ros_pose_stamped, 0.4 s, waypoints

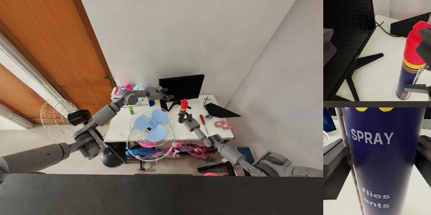R 714 -170 117, 89 37 -26, 38 -92 0, 54. L 736 -48 353, 49 -76 -42, -85 -52 -4, 73. Base. Camera 106 2 929, 64 2 -76, 1 -100 -1
right_pose: {position: {x: 0.7144, y: -0.1696, z: 0.1174}, orientation: {x: -0.777, y: -0.154, z: -0.599, w: 0.117}}
right_gripper: {position: 0.0537}
left_pose: {position: {x: 0.7361, y: -0.0479, z: 0.3527}, orientation: {x: 0.730, y: -0.424, z: 0.477, w: 0.246}}
left_gripper: {position: 0.0734}
base: {forward: 0.0000, left: 0.0000, turn_left: 0.000}

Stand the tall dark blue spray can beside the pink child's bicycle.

right_pose: {position: {x: 0.7158, y: -0.1688, z: 0.1154}, orientation: {x: -0.775, y: -0.155, z: -0.602, w: 0.117}}
right_gripper: {position: 0.0128}
left_gripper: {position: 0.0740}
base: {forward: 0.0000, left: 0.0000, turn_left: 0.001}
